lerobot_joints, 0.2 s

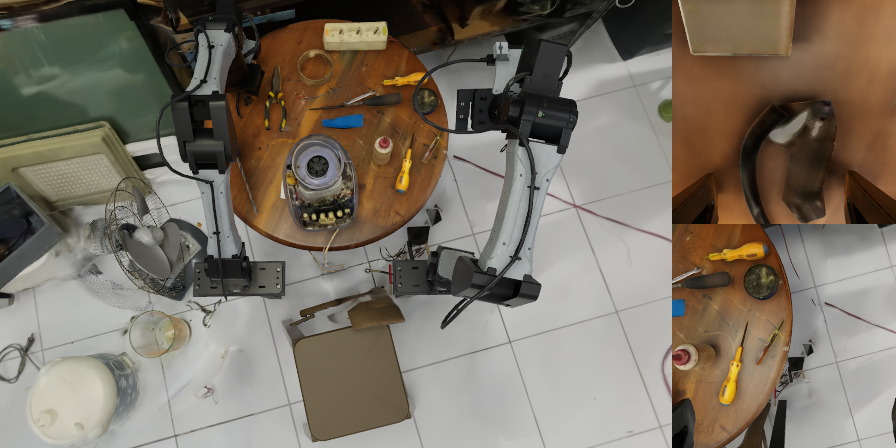R joints -12 77 98 -83 -6 -11, 279 -270 303, 47 2 -88, 2 -100 -1, 98. L joints 0 137 115 -69 0 14, 458 231 15, -2 0 -100, -23 -97 0, 64. Camera -89 2 1104, 19 0 -98, -1 -100 0
{"right_j1.pos": -11.8, "right_j2.pos": 77.0, "right_j3.pos": 97.7, "right_j4.pos": -83.2, "right_j5.pos": -6.4, "right_j6.pos": -11.3, "right_grip.pos": 100, "left_j1.pos": 0.0, "left_j2.pos": 137.3, "left_j3.pos": 114.9, "left_j4.pos": -68.9, "left_j5.pos": -0.1, "left_j6.pos": 13.6, "left_grip.pos": 65}

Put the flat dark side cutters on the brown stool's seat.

{"right_j1.pos": -11.8, "right_j2.pos": 77.0, "right_j3.pos": 97.7, "right_j4.pos": -83.2, "right_j5.pos": -6.4, "right_j6.pos": -11.3, "right_grip.pos": 100, "left_j1.pos": -0.4, "left_j2.pos": 137.8, "left_j3.pos": 114.7, "left_j4.pos": -67.9, "left_j5.pos": -0.3, "left_j6.pos": 13.7, "left_grip.pos": 65}
